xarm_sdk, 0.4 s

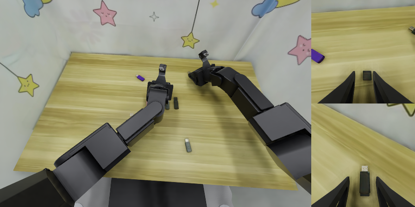R 666 -183 28, 65 41 -64, 53 -85 -1, 43. L 594 -20 29, 75 -14 -64, -18 -98 -1, 29. Base. Camera 217 23 547, 48 -3 -88, -3 -100 1
right.set_servo_cartesian([666.2, -182.9, 28.0, -179.3, -50.6, 31.2])
right.set_gripper_position(368)
left.set_servo_cartesian([594.0, -20.1, 29.3, -179.2, -50.1, -11.3])
left.set_gripper_position(250)
base.move(0.0, 0.0, 0.0)

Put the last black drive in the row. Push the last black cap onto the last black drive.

right.set_servo_cartesian([666.2, -182.9, 28.0, -179.2, -50.7, 31.2])
right.set_gripper_position(374)
left.set_servo_cartesian([592.5, -22.2, 28.0, -179.4, -49.9, -11.1])
left.set_gripper_position(258)
